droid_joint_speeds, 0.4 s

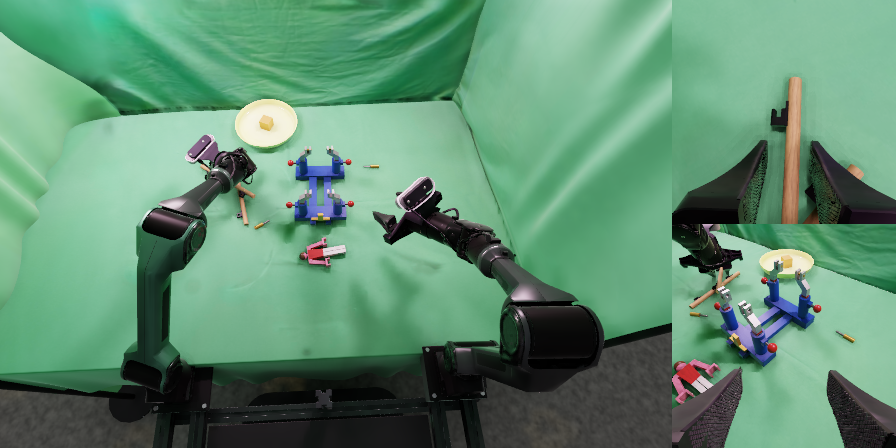R joints -3 79 -30 -80 -37 53, 325 -180 151, 65 57 -51, 66 -75 0, 69. L joints -19 134 -98 44 56 -102, 510 261 14, 34 45 -83, 82 -56 3, 35. Camera -89 -36 883, 45 -2 -89, -3 -100 1

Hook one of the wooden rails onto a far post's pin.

[0.00, 0.00, 0.00, 0.00, 0.00, 0.00, 0.31, 0.00, 0.00, 0.00, 0.00, -0.01, 0.00, 0.64]
